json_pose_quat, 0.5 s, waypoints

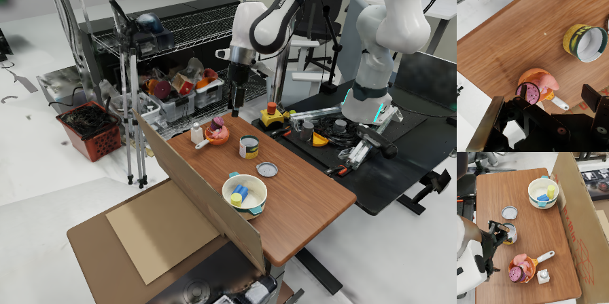R 506 -178 111, 28 14 -95, 41 88 25, 82. Camera 984 508 655, -42 -63 -66, -83 56 0
{"arm": {"position": [0.506, -0.178, 0.111], "rotation": [0.123, 0.225, 0.961, 0.100], "gripper": 0.082}}

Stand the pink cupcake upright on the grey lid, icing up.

{"arm": {"position": [0.520, -0.234, 0.103], "rotation": [0.134, 0.335, 0.924, 0.124]}}
